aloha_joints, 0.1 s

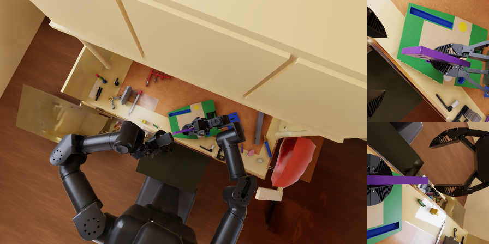R joints -77 -11 83 -44 -34 -11 87, 481 59 108, -45 62 -64, 81 59 0, 12. L joints -73 59 -66 -123 125 68 48, 393 125 118, 33 -31 -89, -69 -72 0, 84. Camera 413 46 1126, 11 4 -99, 38 -93 0
[-1.272, 1.032, -1.150, -2.139, 2.185, 1.181, 0.840, 0.89, -1.343, -0.194, 1.440, -0.765, -0.599, -0.185, 1.516, 0.13]

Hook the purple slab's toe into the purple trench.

[-1.272, 1.032, -1.150, -2.139, 2.185, 1.181, 0.840, 0.89, -1.336, -0.188, 1.439, -0.743, -0.600, -0.201, 1.520, 0.00]
